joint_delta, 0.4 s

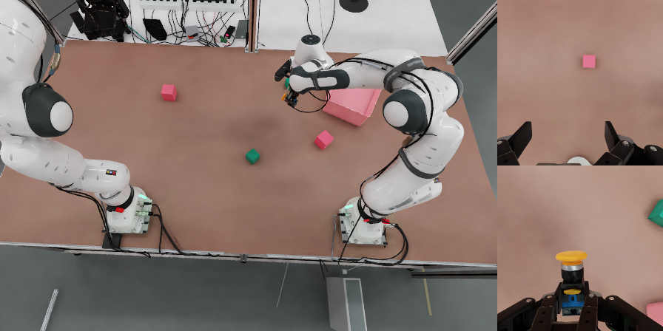R joints 15 18 18 -116 -4 131 -19, 495 -202 167, -2 2 -100, 82 -57 -3, 29. L joints -2 -9 -4 -92 2 86 -3, 504 496 539, 5 3 -100, -4 -100 -3, 89. Camera -292 -6 1199, 39 0 -92, 4 -100 2

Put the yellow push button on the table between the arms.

R586605548603411486386471
